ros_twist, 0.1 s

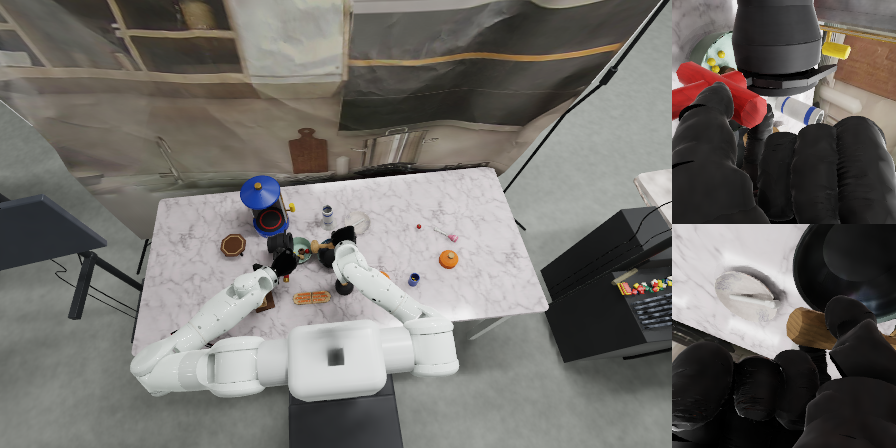R 459 -44 138, 8 27 -96, -97 23 -1, 17, tips 8 -146 196, -5 -161 185, -12 -132 120, 20 -127 119, 24 -145 107. L 416 157 144, 38 7 -92, 66 -72 22, 18, tips -8 139 208, -3 162 190, -15 134 118, 3 130 109, 11 131 104. Camera -125 -11 1367, 48 -2 -88, -9 -100 -3

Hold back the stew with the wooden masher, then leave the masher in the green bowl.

right_twist: {linear: {x: 0.000, y: 0.000, z: 0.000}, angular: {x: 0.00, y: 0.00, z: 0.00}}
right_gripper: {position: 0.001}
right_thumb: {thumb_x: 0.000, thumb_y: 0.000, thumb_z: 0.000}
right_index: {index_x: 0.000, index_y: 0.000, index_z: 0.000}
right_middle: {middle_x: 0.000, middle_y: 0.000, middle_z: 0.000}
right_ring: {ring_x: 0.000, ring_y: 0.000, ring_z: 0.000}
right_little: {little_x: 0.000, little_y: 0.000, little_z: 0.000}
left_twist: {linear: {x: -0.007, y: 0.027, z: 0.043}, angular: {x: -0.53, y: -0.09, z: 0.07}}
left_gripper: {position: 0.000}
left_thumb: {thumb_x: 0.000, thumb_y: 0.000, thumb_z: 0.000}
left_index: {index_x: 0.000, index_y: 0.000, index_z: 0.000}
left_middle: {middle_x: 0.000, middle_y: 0.000, middle_z: 0.000}
left_ring: {ring_x: 0.000, ring_y: 0.000, ring_z: 0.000}
left_little: {little_x: 0.000, little_y: 0.000, little_z: 0.000}
